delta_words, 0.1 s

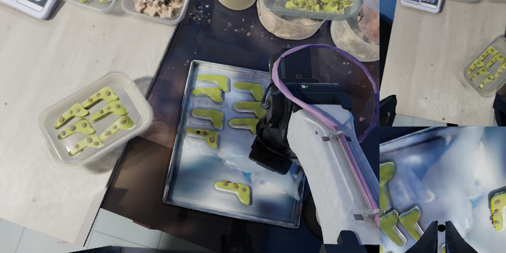R 145 682 146, 1 100 0, -45 0 -89, 6. L -339 428 199, 8 88 47, 98 1 -19, 90. Camera 756, 0 96 27, 100 0 0

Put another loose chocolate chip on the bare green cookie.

R left 27 up 6 away 20 tipnear 1 ccw 4 tipleft 1 close 3 L right 0
